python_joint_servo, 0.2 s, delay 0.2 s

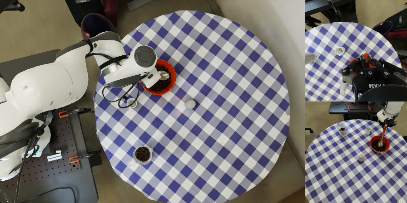R joints 17 19 -1 -128 9 139 26, 485 157 136, -17 5 -98, 28 96 0, 18. Camera 512 -52 1332, 1 6 -100, 97 -25 0
arm.servo_j([0.298, 0.330, -0.020, -2.241, 0.150, 2.426, 0.448])
arm.gripper.move(0.018)

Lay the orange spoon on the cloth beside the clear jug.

arm.servo_j([0.296, 0.248, -0.065, -2.365, 0.073, 2.506, 0.439])
arm.gripper.move(0.000)
